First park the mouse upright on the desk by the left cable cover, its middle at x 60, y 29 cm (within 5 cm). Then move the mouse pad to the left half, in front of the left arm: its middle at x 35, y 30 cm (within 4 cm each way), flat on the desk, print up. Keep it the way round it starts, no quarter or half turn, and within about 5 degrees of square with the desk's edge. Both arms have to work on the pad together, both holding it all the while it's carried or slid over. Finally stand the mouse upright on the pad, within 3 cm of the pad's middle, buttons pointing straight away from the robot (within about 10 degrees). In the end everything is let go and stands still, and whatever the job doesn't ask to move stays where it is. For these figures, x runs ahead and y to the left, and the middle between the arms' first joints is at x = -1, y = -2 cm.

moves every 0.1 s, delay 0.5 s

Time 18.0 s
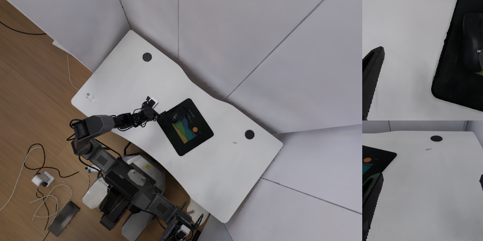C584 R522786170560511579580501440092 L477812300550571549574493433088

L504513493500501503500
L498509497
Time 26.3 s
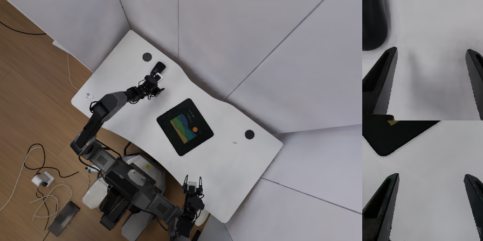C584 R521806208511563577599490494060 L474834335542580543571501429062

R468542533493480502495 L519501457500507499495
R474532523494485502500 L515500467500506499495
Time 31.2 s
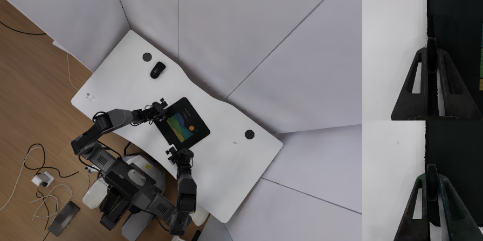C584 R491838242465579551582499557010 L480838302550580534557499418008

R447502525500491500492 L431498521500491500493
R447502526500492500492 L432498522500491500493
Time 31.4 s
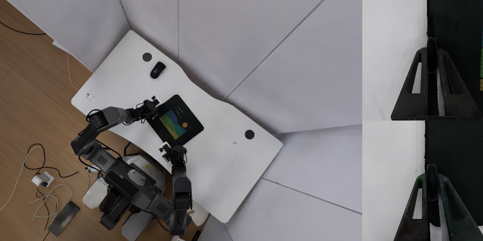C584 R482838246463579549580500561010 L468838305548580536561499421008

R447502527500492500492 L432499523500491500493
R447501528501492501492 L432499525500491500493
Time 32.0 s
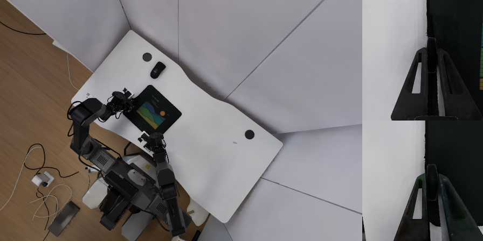C584 R453838260456579542569500572010 L430838316542580543572499431008

R479516513 L475515513500496500493
R491512505500499500518 L489513505499498500519
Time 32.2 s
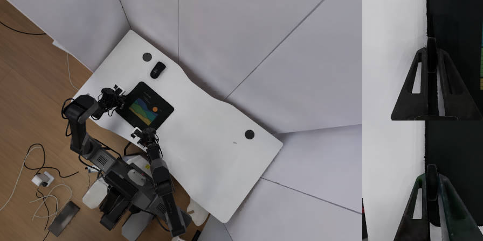C584 R443838265453579540566500575010 L417837321540580544575499433008

R497507501499499500518 L495508502499499500519
R498502499500499501513 L500502502500500500514
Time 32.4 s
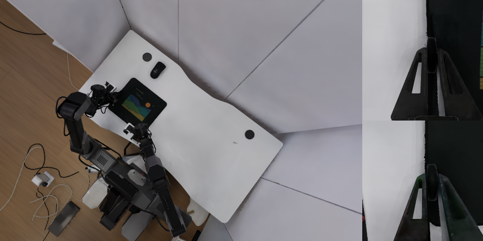C584 R434838271452579539563500578010 L406837325538580546577500436008

R496499500 L503501501
R495499499 L504500501
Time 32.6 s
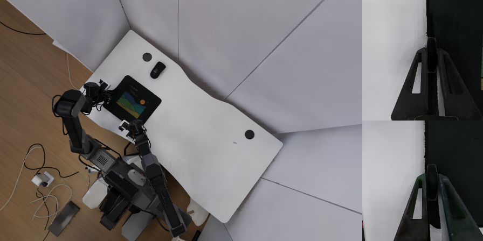C584 R428840275451578539562500579010 L399839328537580547579500438008

R495498499 L504500500
R496499499 L503500500
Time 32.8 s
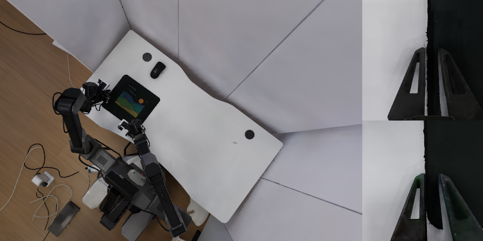C584 R428843275452579538562500578019 L396841329535581547580500440018

R497500499 L502500500
hold
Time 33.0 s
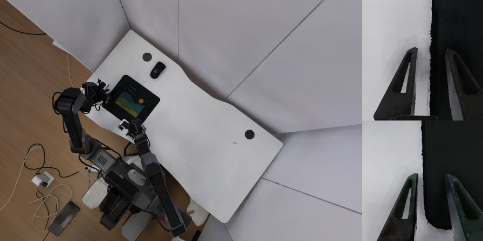C584 R428843275453579538563500578026 L396841329535581547580500440026

hold
hold
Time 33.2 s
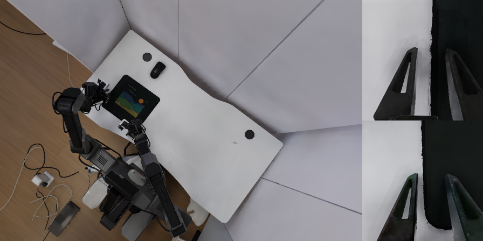C584 R428843275452579538563500578026 L396841329535581548580500440026

R500494499 L503490501
R502489498 L506479503
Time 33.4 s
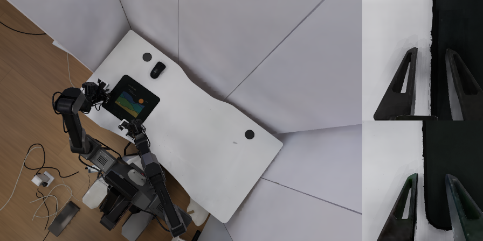C584 R428843275452579538562500578026 L396841329535581548580501440026

R505480496 L522476512502501499509
R508475494 L538478521503501499509
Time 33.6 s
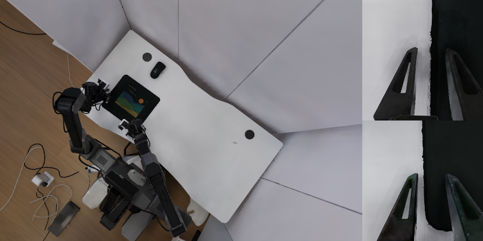C584 R428843275452579539562500578026 L396841329535581548580501440026

R516474488500502500500 L553485524502502500514
R522476484500504500500 L560488525502502500510
R529482480500506499500 L564490525502502499515
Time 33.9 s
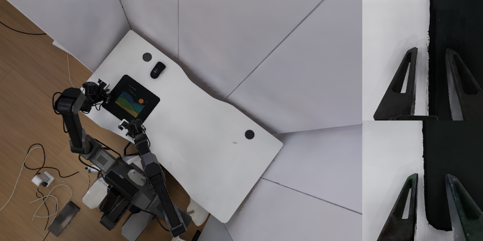C584 R428842275452579538562500578026 L397841329535582546580499440026

R533486479500507499500 L563494523501502499511
R535490476499507500500 L563495524500502500515
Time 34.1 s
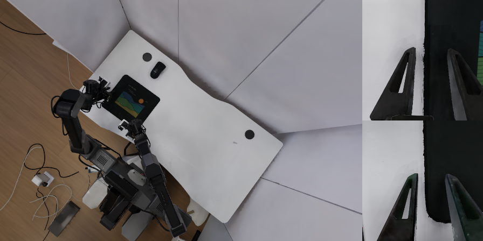C584 R429838274451578538562500578026 L401837332535581547580499441031

R534490477499507500500 L562496524500502500510
R534490478500507499500 L563496525500502500515
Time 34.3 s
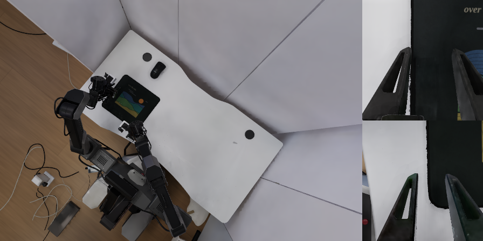C584 R431834271451578538562500578026 L411833337535580548581500441040

R532490479500507499500 L561498524500501500510
R527491482500506500500 L558499523500501500514
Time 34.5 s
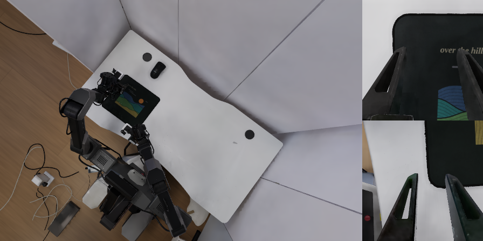C584 R436830268453578541565500576026 L423831342536579549581500441049

R523493485500505500500 L554501521500501501509
R518495489500504500500 L541503516499500501509
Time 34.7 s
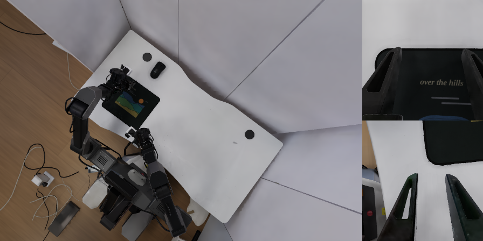C584 R442828263455579542568500573026 L434829348537579550580500440058

R514496492500504500500 L530505511499500501505
R508497497 L514507505
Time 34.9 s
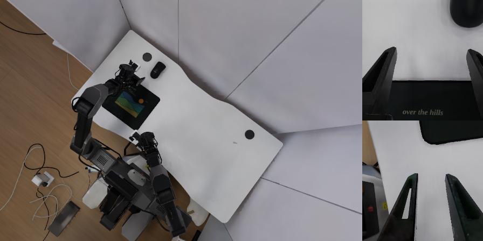C584 R448827259457579544571500570026 L446827353538578550580500440067

R504499499 L504507502
R503499501 L499505500
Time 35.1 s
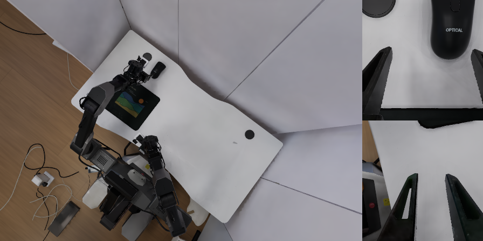C584 R452825255458579545574500567026 L457825358538577550580500440075

R503499501 L498503499
R503499501 L498501500
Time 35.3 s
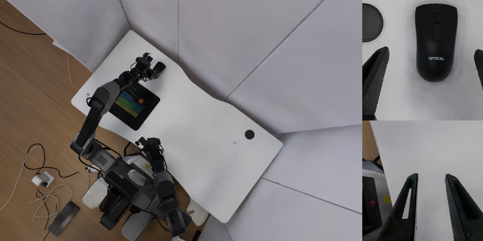C584 R455824253459579546575501566026 L465824361539577550580500439080

R503499501
R502499501
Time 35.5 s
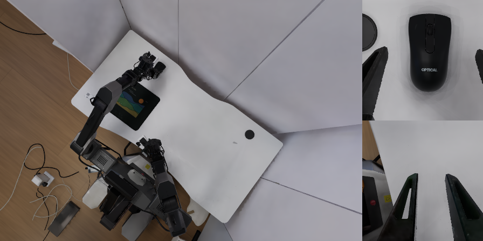C584 R456824252459579547576501565026 L468824362539577550579500439082

hold
hold
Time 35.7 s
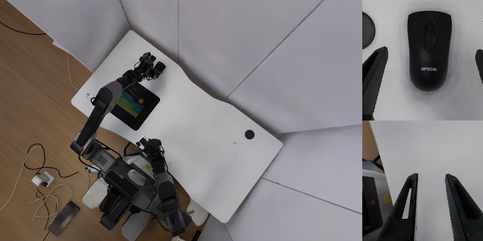C584 R456824252459579547576501565026 L468826362538578550579500439082

hold
L500510501
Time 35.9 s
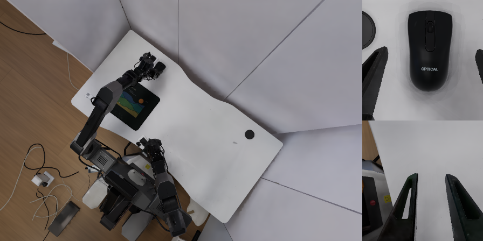C584 R456824252460579547576500565026 L468826362538578550579500439082

L501520502
L503532503
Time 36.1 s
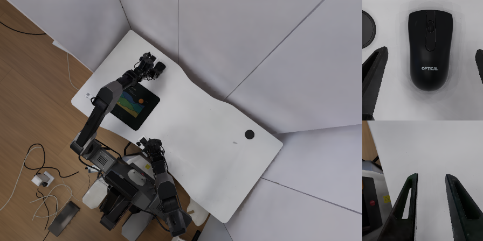C584 R457824253460579547576500565026 L467826362538578550580500439082

L502542501
L501536500
L500527499
L501515500500501500460
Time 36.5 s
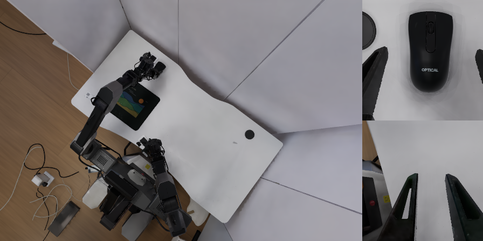C584 R457824253460579547576500564026 L468826362538577551580500439082

L501508500500501500460
L501504500500501500460
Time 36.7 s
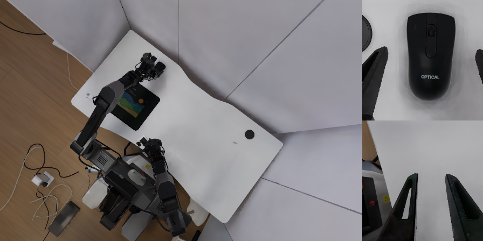C584 R457824253460579547576500564026 L469831363539577551580500440082

L500503500500501500460
L500504499500500500460
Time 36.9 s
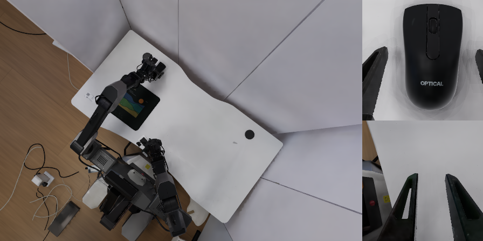C584 R457824253460579547577500564026 L469838363538578550580500440082

L500503499500500500460
L500494499
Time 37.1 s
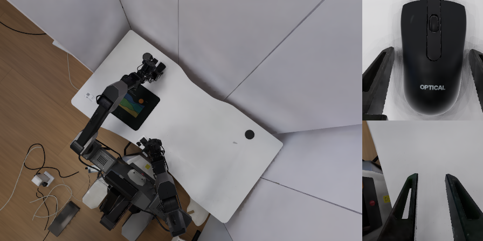C584 R457824253460579547577500564026 L469840364538578550580500440063

L499486498
L499479499
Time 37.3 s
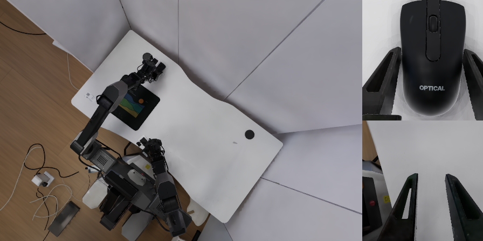C584 R457824253460579547577500564026 L469840364538578550580500440057

L500474500
L502478502
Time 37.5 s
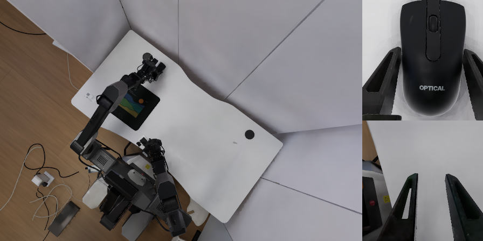C584 R457824253460579547577500564026 L469840364538577551580500440057

L503483504
L503489503
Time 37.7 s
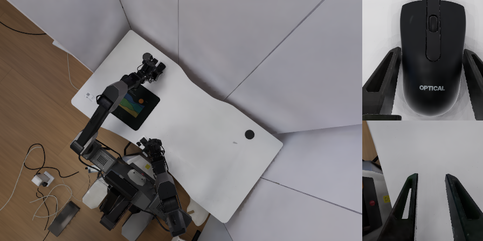C584 R457824253460579547577500564026 L469840363538578550580500440057

L502492502
L502492502
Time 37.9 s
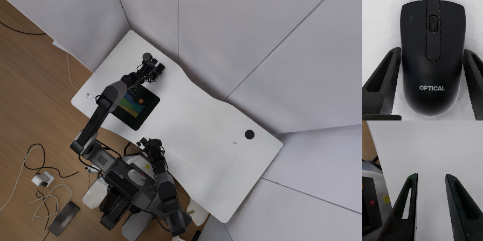C584 R457824253460579547577500564026 L467839362536580548580500440057

L502492502
L502494502
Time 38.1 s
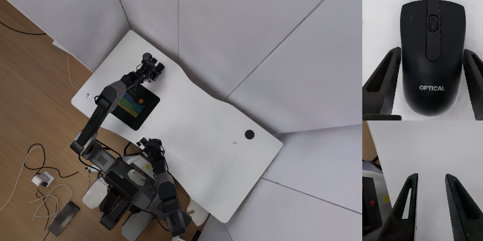C584 R457824253460579547577500564026 L467836362537579549580500440057

L501495501
L501498500
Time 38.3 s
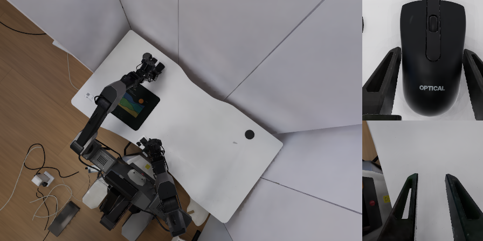C584 R457824253460579547577500564026 L468836362537579549580500440057

L500499500
hold
hold
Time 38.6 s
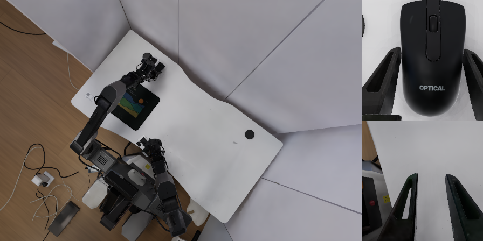C584 R457824253460579547577500564026 L468835362537579549580500440057

L491501490
L483500479
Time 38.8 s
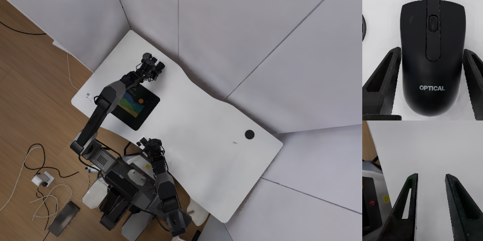C584 R457824253460579547577500564026 L468834363537578550580500440057

L470498463
L463493455
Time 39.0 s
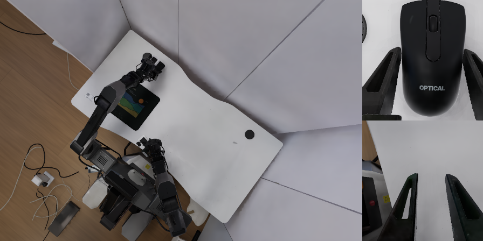C584 R457824253460579547577500564026 L468834363538578550580500440057

L458490449
L457489447
L457490446
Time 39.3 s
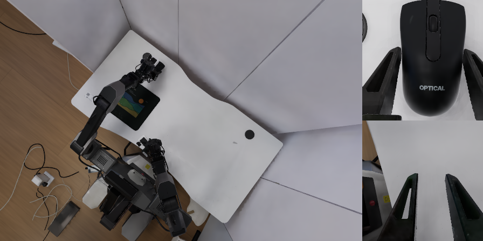C584 R457824253460579547577500564026 L466834361538578550580500440057

L457492446
L457494448
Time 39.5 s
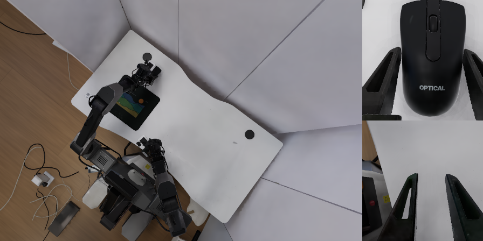C584 R457824253460579547577500564026 L460836353537578550580500439057

L458496450
L469505463
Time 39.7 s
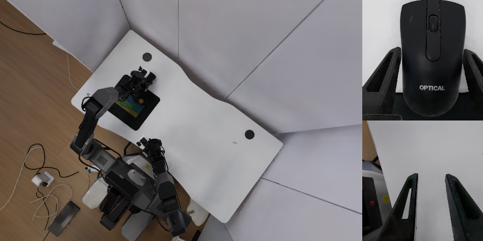C584 R457824253460579547577500564026 L452835343537578549580500439057

L480515475
L491520489
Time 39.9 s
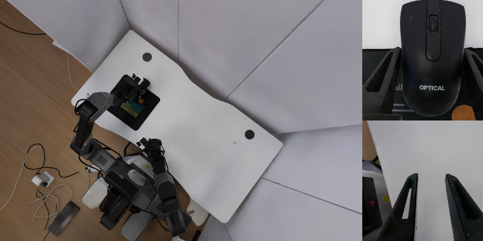C584 R457824253460579547577500564026 L444835333538578550579500439057

L495523494
L497517497498500502520
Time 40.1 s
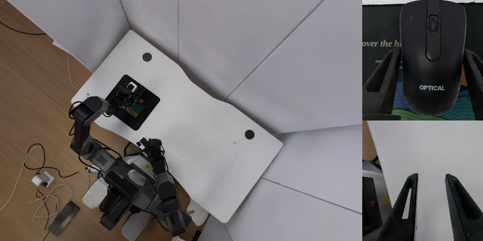C584 R457824253460579547577500564026 L436834323538578550579500439057

L497510498498500502520
L498506498498499501517
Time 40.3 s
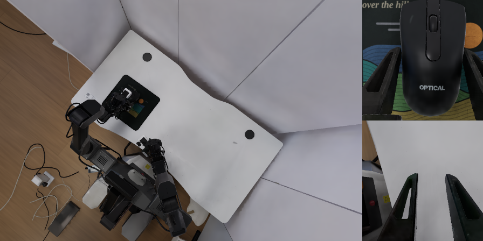C584 R457824253460579547577500564026 L430835316539577550579500439057

L498505498
L498505498
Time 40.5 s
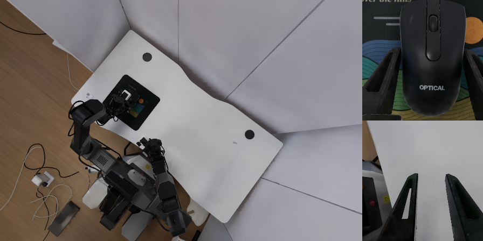C584 R457824253460579547577500564026 L430837315540576551579500439057

L498505498
L499503499
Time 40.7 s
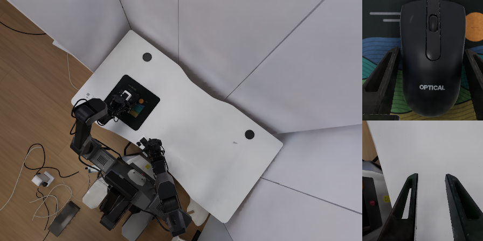C584 R457824253460579547577500564026 L429839315539577551579500439066

L499502499
hold
